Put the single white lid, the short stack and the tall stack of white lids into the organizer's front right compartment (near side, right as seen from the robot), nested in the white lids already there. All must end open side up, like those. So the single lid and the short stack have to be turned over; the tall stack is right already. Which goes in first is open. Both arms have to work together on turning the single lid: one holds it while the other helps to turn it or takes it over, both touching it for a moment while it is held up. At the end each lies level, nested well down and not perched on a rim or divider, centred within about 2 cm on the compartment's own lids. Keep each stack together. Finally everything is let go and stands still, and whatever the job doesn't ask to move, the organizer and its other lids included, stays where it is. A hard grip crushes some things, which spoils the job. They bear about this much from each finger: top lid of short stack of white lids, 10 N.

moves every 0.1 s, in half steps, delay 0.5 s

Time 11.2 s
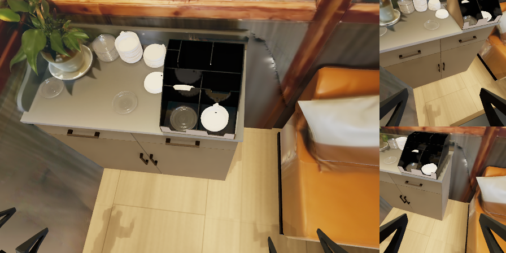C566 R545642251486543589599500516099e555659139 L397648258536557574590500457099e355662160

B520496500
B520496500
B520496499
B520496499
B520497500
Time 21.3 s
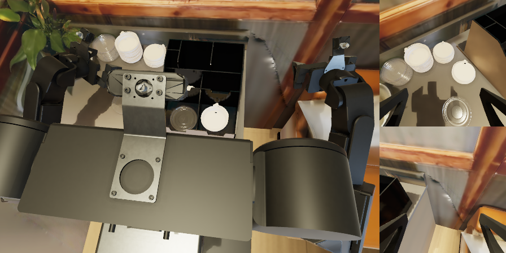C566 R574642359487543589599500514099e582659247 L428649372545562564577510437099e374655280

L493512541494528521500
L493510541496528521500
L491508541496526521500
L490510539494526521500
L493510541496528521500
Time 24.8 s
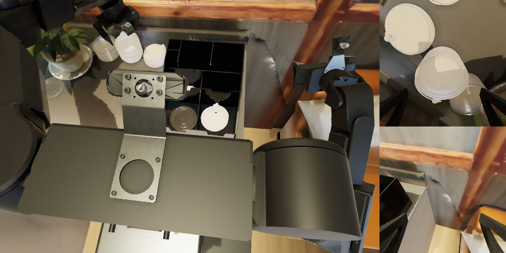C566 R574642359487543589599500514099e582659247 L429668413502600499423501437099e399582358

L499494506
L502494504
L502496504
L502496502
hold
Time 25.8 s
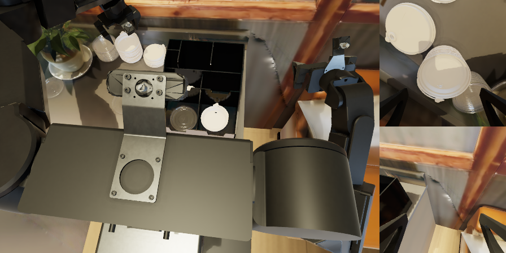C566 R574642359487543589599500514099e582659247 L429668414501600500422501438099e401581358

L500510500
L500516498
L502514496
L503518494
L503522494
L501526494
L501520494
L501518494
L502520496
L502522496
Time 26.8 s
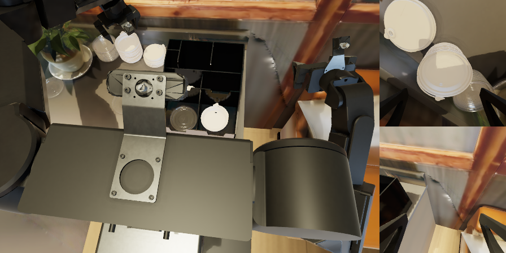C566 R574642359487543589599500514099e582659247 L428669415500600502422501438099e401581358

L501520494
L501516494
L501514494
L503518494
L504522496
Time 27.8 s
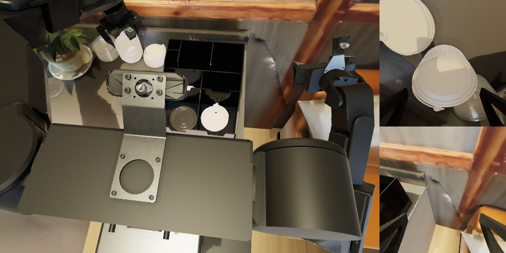C566 R574642359487543589599500514099e582659247 L428674415501600501422501438099e402584359

L504518496
L502514496
L500510496
L502508496
L502508496
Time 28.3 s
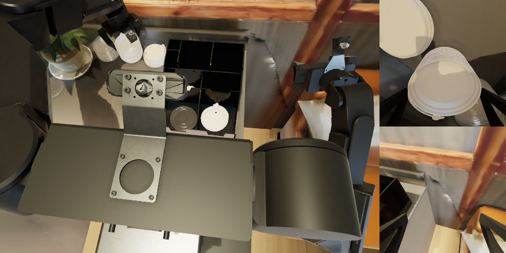C566 R574642359487543589599500514099e582659247 L428677415501600501422501438099e403586359

L502508496
L500506496
hold
hold
hold
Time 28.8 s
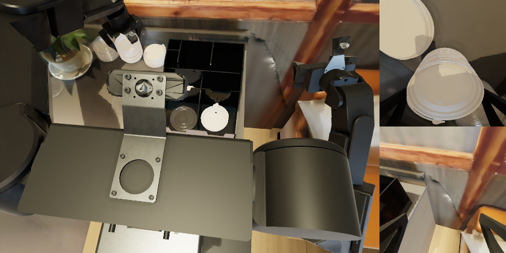C566 R574642359487543589599500514099e582659247 L429678414501600501422501438099e404587359

L502500500498500500495
L502498500498500500495
L500498502500500502494
L498498500500498502494
L500498498500500500494
L500500498500500498494
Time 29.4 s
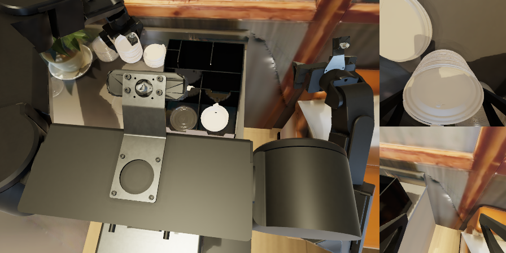C566 R574642359487543589599500514099e582659247 L428679414500600500422500438098e404588359

L500500498500500500495
L498498500500500500495
L499480490500500500507
L496462482
L503450475
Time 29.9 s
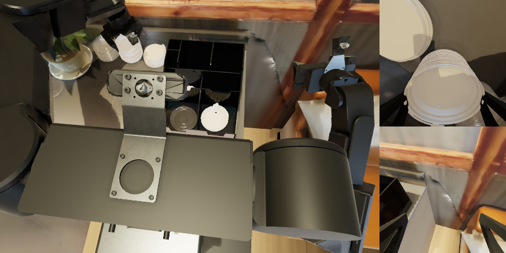C566 R574642359487543589599500514099e582659247 L429679414500600500422500438089e404588359

L502436486
L518432480504502496500
L529430473
L550418464501504494500
L562406461504504496500
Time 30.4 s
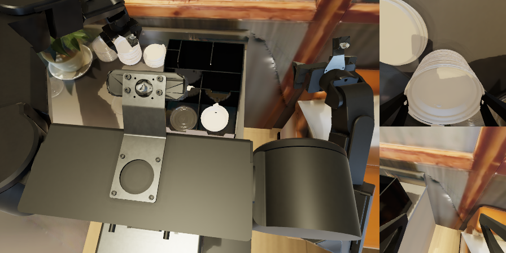C566 R574642359487543589599500514099e582659247 L428678411498600499422498437088e402587359

L570398460504504496500
L572400458503504494500e493470495
L572402460505504493500e508438497
L557398467508504501500
L557408466508504503500
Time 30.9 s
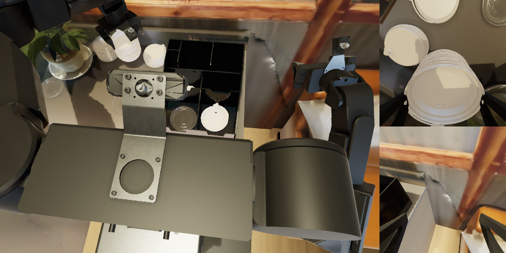C566 R574642359487543589599500514099e582659247 L433662403498600499423497436088e395579356

L561428451504506504500
L550458444503510508500e557392488
L548478444503510506500e553420488
L539492439499510508500
L522496463501508506500
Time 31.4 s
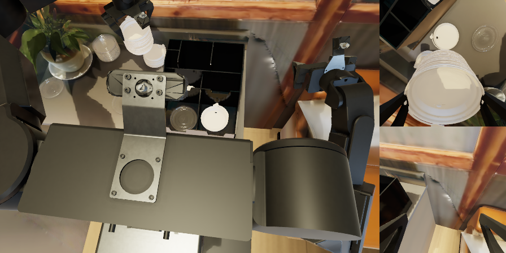C566 R574642359487543589599500514099e582659247 L450639391503600499423502436088e396568354

L526504461500508504500
L535510454502506502500
L543516437500512504500
L527510453498510502500
L523512457498510502500e513512509
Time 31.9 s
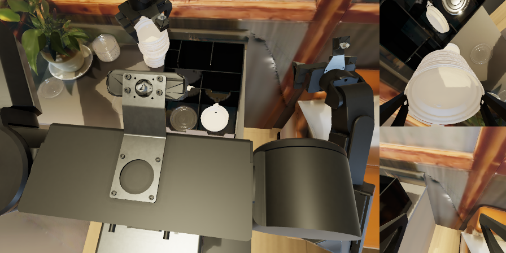C566 R574642359487543589599500514099e582659247 L464632378502600500421501439088e407549352

L529518454500506502500e515520512
L545528437496510498500
L530520448496510500500
L529514454498510500500
L530516458500506500500
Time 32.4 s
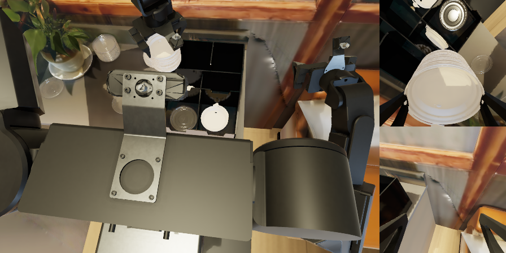C566 R574642359487543589599500514099e582659247 L472635369500600501418501442088e414547353

L531520450496508502500e526524513
L523518453496510502500e522526514
L522512465496506498500
L517504474
L518502478
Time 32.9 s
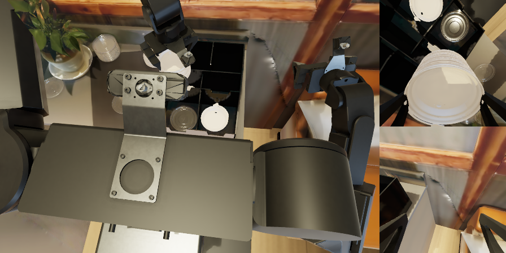C566 R574642359487543589599500514099e582659247 L480640360501600502417502445088e419550356

L510502479e507512505
L508502483498504500500e503514506
L512504479496504498500
L512502483
L514502480
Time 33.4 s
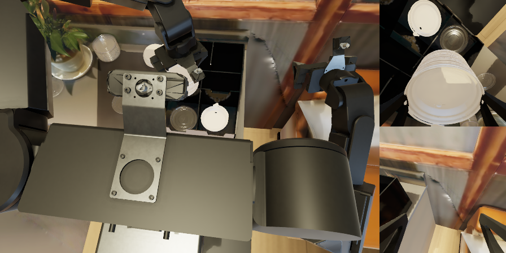C566 R574642359487543589599500514099e582659247 L485644353500600501415500448088e424554358

L508500483
L501500488
L499498492
L501498494
L501498494
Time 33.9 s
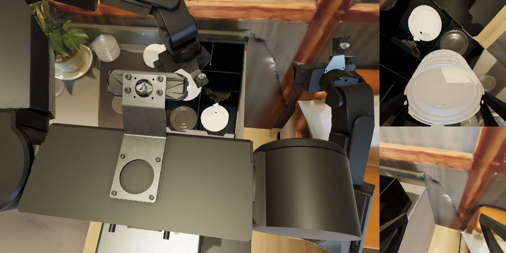C566 R574642359487543589599500514099e582659247 L487645350500600501414500448088e425556359

L501498494
L501498494
L502498496
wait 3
L525500489
L552502478
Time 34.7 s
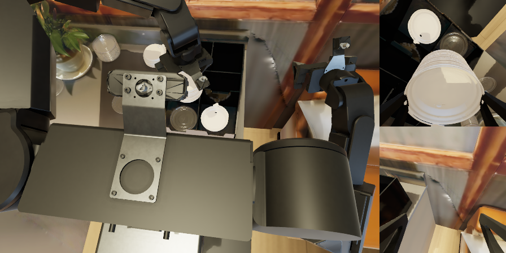C566 R574642359487543589599500514099e582659247 L488646349499600500414500449088e427556359

L569506472
L570508476
L567506485e557518502
L559522489502500498500e549536505
L553540490
L528554501
L509552511
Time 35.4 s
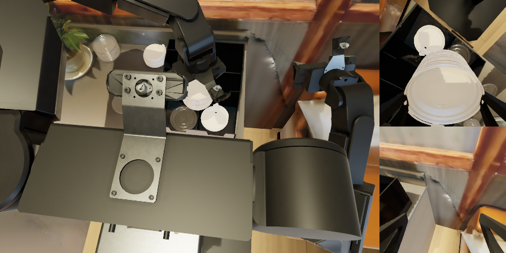C566 R574642359487543589599500514099e582659247 L497647342499600499413498451088e437557359

L498544514e495550511
L496536515e491546509
L501530512
L500522516
L500514520504494500500
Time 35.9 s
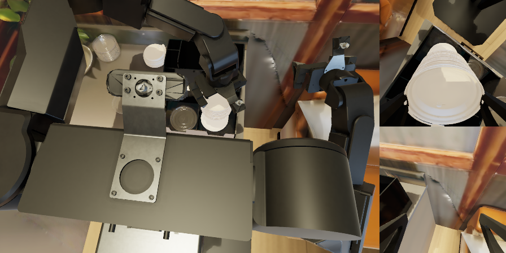C566 R574642359487543589599500514099e582659247 L509655337500600500412500453088e449566360

L498514516
L498516516e489524505
L496518517e487528506
L499518510
L496512521
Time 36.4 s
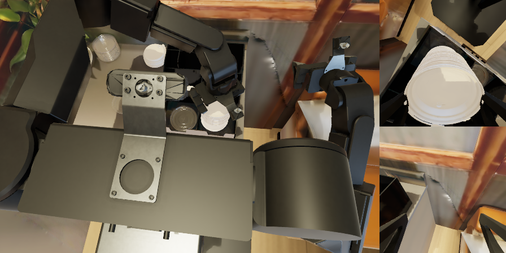C566 R574642359487543589599500514099e582659247 L509663337499600499412499452088e449575361

L496506523
L496504521
L496502519
L496502519
L496502517
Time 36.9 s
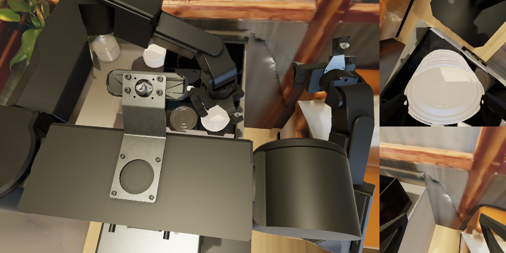C566 R574642359487543589599500514099e582659247 L509667336499600499412499452088e449580362

L496502517
L496500515
L497500508
L498500504
hold
hold
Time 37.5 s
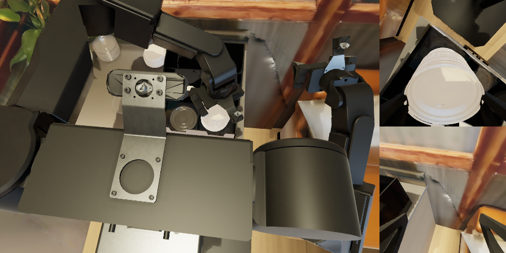C566 R574642359487543589599500514099e582659247 L509667338499600500413499452088e449581362

hold
L498504500
L498510502
L500512500
L500512500
L498514500
L498512498e494520501
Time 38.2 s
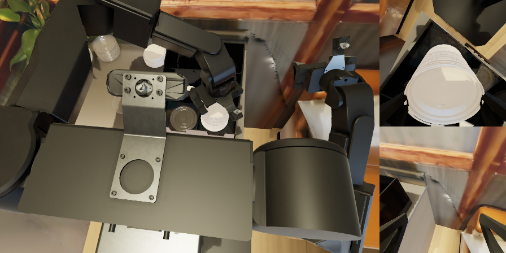C566 R574642359487543589599500514099e582659247 L509667339499600501413500451088e448581362

L498512498e494524501
L502512498
L504504502
L504504502
L504508500
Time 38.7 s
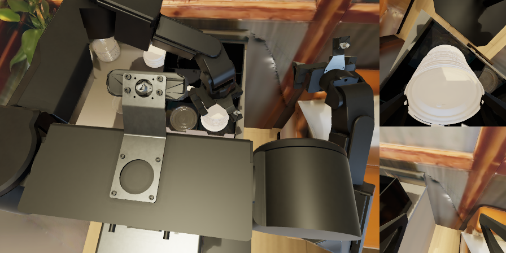C566 R574642359487543589599500514099e582659247 L509670339500600501413500451088e448584362

L502508498
L502508498
L502510500
L502508498e496520500
L502502496e496516500
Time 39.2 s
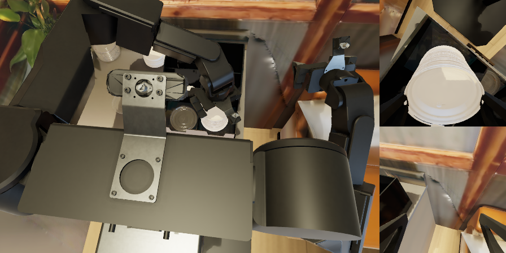C566 R574642359487543589599500514099e582659247 L508674340499600501413500450088e447588362

L506498495
L502496502
L502496502
L502496502
L502496502
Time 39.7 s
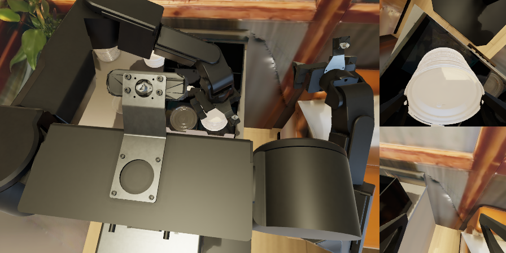C566 R574642359487543589599500514099e582659247 L508676339499600501413499451088e447591362

L502496500
hold
hold
L502498500500502500514
L500498500500502500506
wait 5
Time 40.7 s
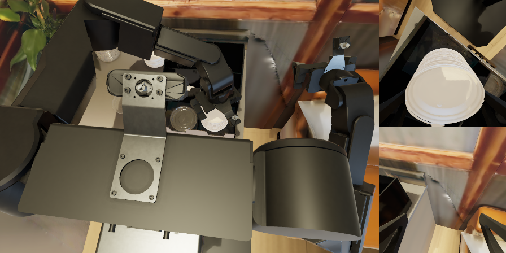C566 R574642359487543589599500514099e582659247 L508676339499600500413499451094e447592362

L500476498
L502454498
L498436500500498498500
L494434501500496496500
L470444501497486490500
L453450507494476487500
L430460508490472485500e376502504
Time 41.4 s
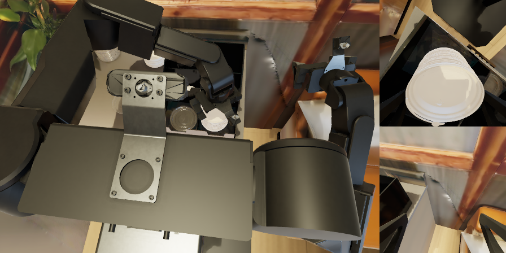C566 R574642359487543589599500514099e582659247 L508675339499600500413499450094e446590362

L429466510492470483500e369512495
L428480504490468481500
L425494498490470481500
L453498493495484489500
L453496495493484489500
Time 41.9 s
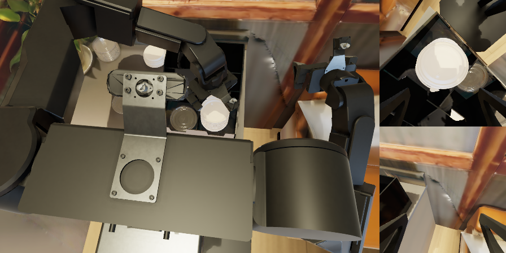C566 R574642359487543589599500514099e582659247 L504661342507600499421505438094e434583363

L450492500492476483500
L450498502495480491500
L446500504495480491500
L452492499494478483500
L450498500495482491500
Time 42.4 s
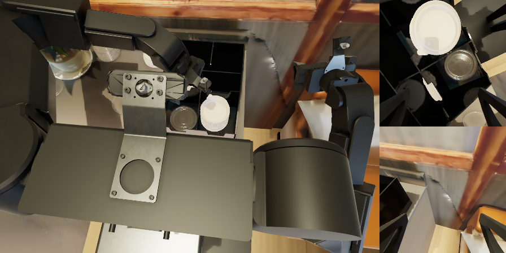C566 R574642359487543589599500514099e582659247 L488657347521598499442512420094e404586359

L448500504495478491500
L452494503492476483500
L452498499493482491500
L447498508495478493500e438512449
L454492503494476483500e435514439
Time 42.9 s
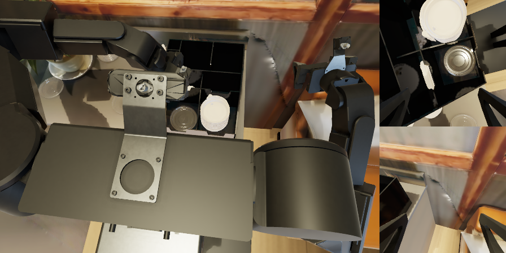C566 R574642359487543589599500514099e582659247 L476656350533594501461515409094e386588352

L454498499495480489500
L449502510495478493500
L459500513494474483500
L445518528492466483500
L446532540490464485500
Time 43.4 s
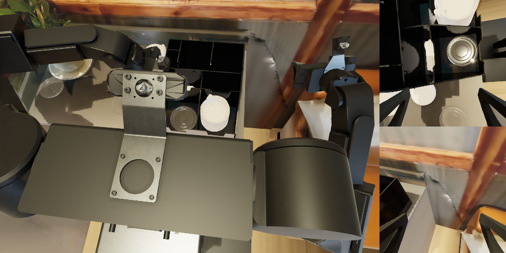C566 R574642359487543589599500514099e582659247 L465655353544590505481514403094e371590341

L470542552490466485500
L478548557492470487500
L483544544493476491500
L487546544493478491500
L499548546492478487500
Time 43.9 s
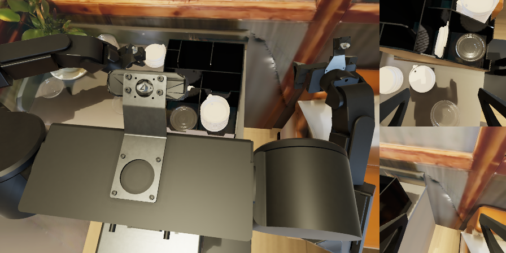C566 R574642359487543589599500514099e582659247 L453656358554583513507511401094e359591328

L501550544493478489500
L505550530493486493500e517540512
L510544519496492496500e517538510
L514540515498494496500
L513528509
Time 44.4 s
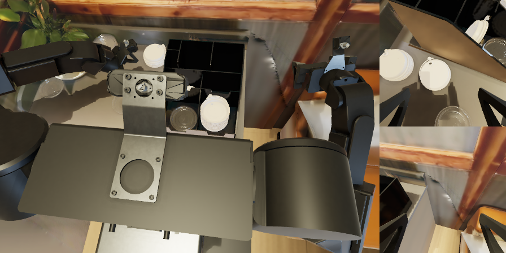C566 R574642359487543589599500514099e582659247 L448666371559577524531505405094e358596326

L509524507
L510522503
L512524499
L511522495
L509522495
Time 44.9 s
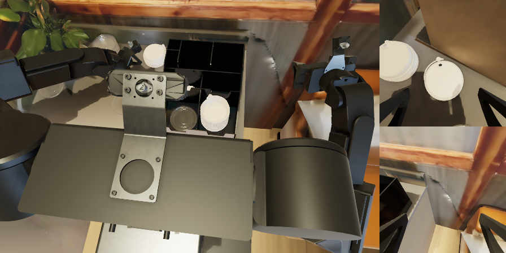C566 R574642359487543589599500514099e582659247 L450676378561575528541501409094e362604329

L508520497
L510522497
L507518493
L505512489
L503510490
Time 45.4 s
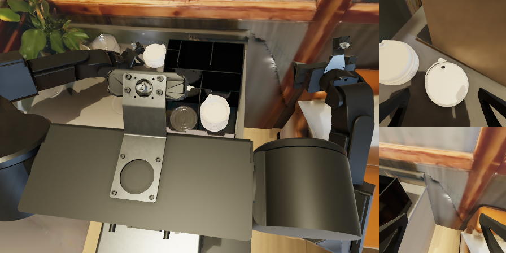C566 R574642359487543589599500514099e582659247 L451680380561574529542501409094e364606331

L503510492
L503510490
L503510492
L505506491
L504502496
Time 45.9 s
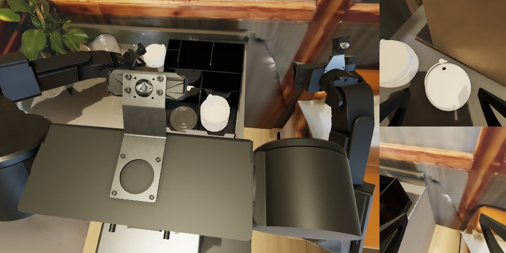C566 R574642359487543589599500514099e582659247 L452682381561574529542501409094e365608331

L504500498
hold
hold
hold
hold
hold
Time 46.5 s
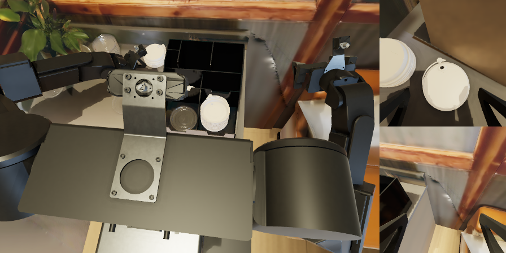C566 R574642359487543589599500514099e582659247 L452683380561574528541500409094e366608332

L502504500498500500506
L506510499498500500506
L506512501
L506514499
L504512502
L502512502
L504512504
L502514504
